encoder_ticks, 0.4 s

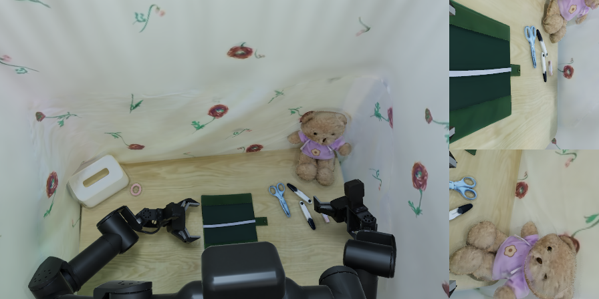R joints 23 -13 -27 -151 -1 71 42, 349 -319 205, 75 25 -61, 28 -96 -4, 107. L joints -17 58 -56 -100 26 -8 -42, 300 95 75, 0 -89 -46, -100 -1 0, 107. Camera 9 30 1366, 40 -2 -92, -5 -100 0
2314,1905,1745,328,2038,2860,2525,107,1858,2713,1415,905,2341,1960,1567,107

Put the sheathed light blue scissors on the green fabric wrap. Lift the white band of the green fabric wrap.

2314,1905,1745,328,2038,2860,2525,107,1850,2720,1399,913,2345,1947,1568,107
